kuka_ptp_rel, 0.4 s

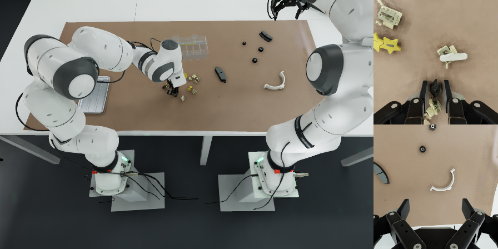R joints -1 -5 1 -99 -3 91 4, 520 -410 337, -6 -6 -100, -3 -100 6, 87. L joints -10 3 -36 -141 4 144 65, 358 86 13, 0 0 -100, -93 36 0, 25. Camera -302 3 987, 43 2 -90, 1 -100 -2

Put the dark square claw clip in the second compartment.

R: GRIP(87.6)
L: PTP_REL {A1 -0.25, A2 -7.05, A3 -0.01, A4 2.10, A5 -6.33, A6 -7.85, A7 -1.93}
L: GRIP(0.0)
